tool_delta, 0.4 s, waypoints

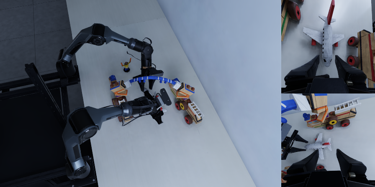R 82 976 574, 33 83 44, 39 30 -87, 55. L 33 1063 752, 2 83 -56, -84 -29 -46, 49. Camera 1129, 0 83 56, 100 0 0

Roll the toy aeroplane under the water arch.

R500500500500500500501 L505498498502500502501
